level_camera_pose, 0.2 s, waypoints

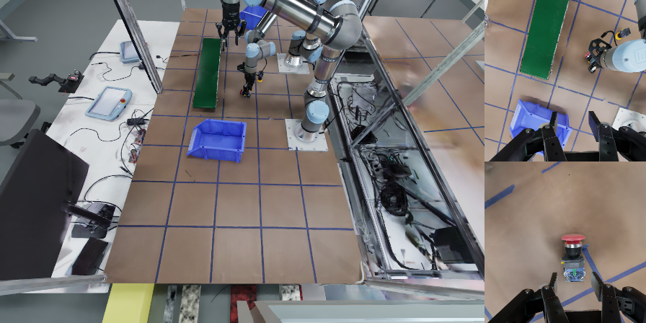R 83 969 1097, 0 100 0, 46 1 89, 53. L -32 553 957, 0 100 0, 95 0 31, 50. Camera 1019, 3 88 48, 100 -4 0
R521742524500600500546501589053 L492638489500600500595500531050

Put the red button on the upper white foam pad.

R521744524500600500546500589054 L492638489500600500595500531051
